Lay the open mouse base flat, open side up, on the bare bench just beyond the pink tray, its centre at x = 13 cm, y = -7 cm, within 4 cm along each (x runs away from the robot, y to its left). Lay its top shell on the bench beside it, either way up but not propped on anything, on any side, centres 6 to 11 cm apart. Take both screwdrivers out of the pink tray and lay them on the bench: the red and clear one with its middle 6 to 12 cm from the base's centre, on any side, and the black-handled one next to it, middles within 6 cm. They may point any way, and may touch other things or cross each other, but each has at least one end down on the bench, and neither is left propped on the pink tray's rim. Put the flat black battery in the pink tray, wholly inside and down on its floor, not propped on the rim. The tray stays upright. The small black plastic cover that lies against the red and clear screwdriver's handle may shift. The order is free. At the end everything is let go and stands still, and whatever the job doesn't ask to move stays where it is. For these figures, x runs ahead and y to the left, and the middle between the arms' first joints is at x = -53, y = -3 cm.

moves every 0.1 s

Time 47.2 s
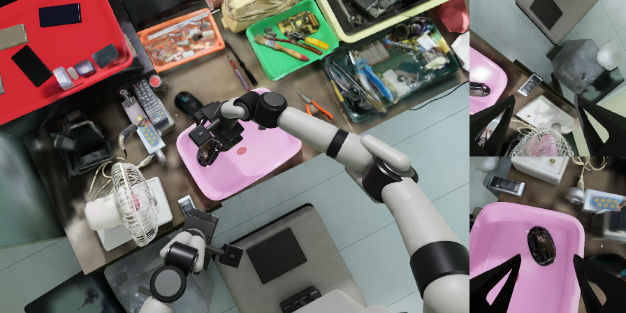C582 R479758293459583463432499573081e573691263 L474742230502600498467499406089e447654151

R502500494500493499500
R503500494501494499500
R503501495501494499500
R504501495500493499500
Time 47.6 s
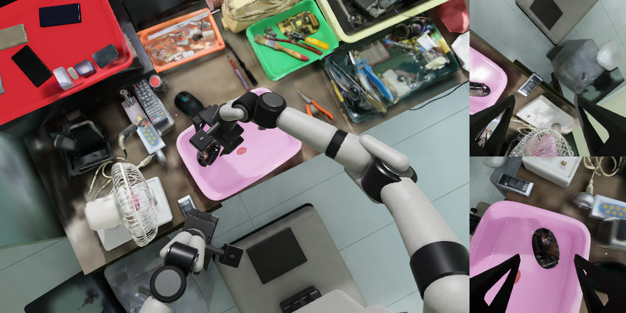C582 R480759291463583460426499567082e572691263 L474742230502600498467499406089e447654151

R504500498500496499500
hold
hold
hold
hold
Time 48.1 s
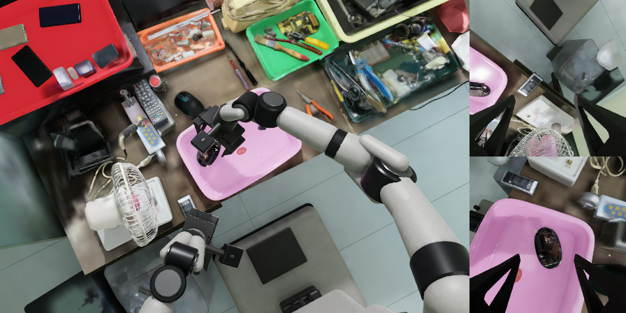C582 R480759290464584459424500565082e572690263 L474742230502600498467499406089e447654151

hold
hold
hold
hold
R497510496500499500495
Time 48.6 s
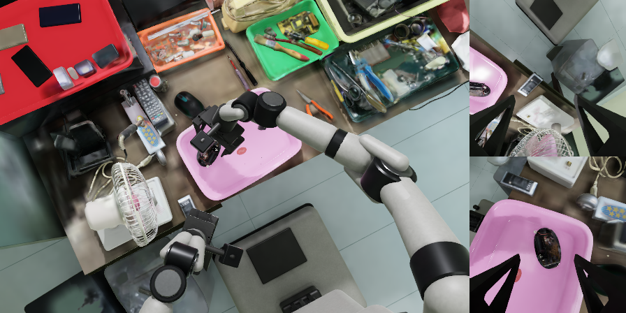C582 R480759291464584459424499565081e571691262 L474742230502600498467499406089e447654151

R494520492500498500495
R492528491500499500492
R491530489499499500495
R494525493
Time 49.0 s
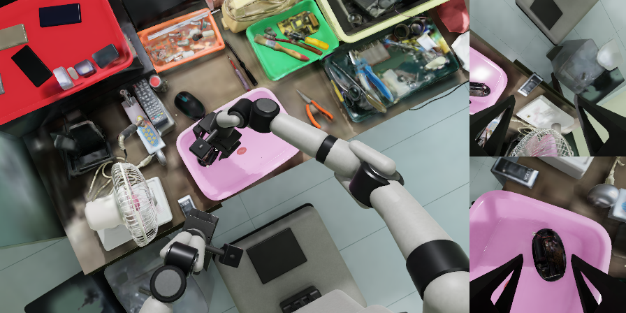C582 R479768288467585458423501563073e566693260 L474742230502600498467499406089e447654151

R495520495
R496512497
R498508498
R498505499
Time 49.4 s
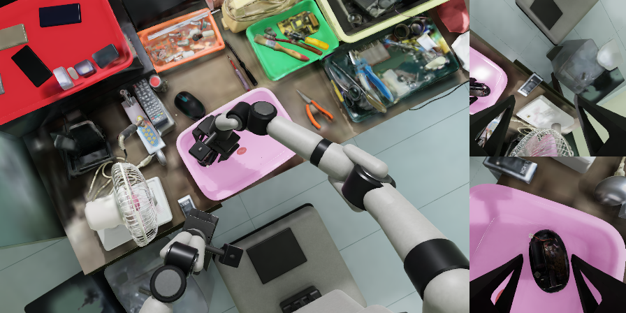C582 R478772287467584458422501563073e563695259 L474742230502600498467499406089e447654151

R499505500
R499505499500501501460
R499504498500501501460
R499503498499500500467
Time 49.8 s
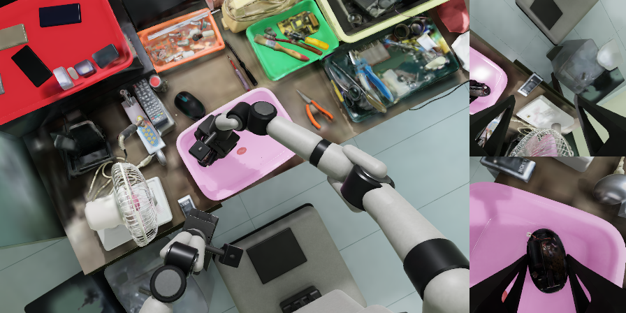C582 R477773288466584458423500563057e563695259 L474742230502600498467499406089e447654151

R499502499499500501469
R500503499500500500469
R500503498500500500469
R501494499
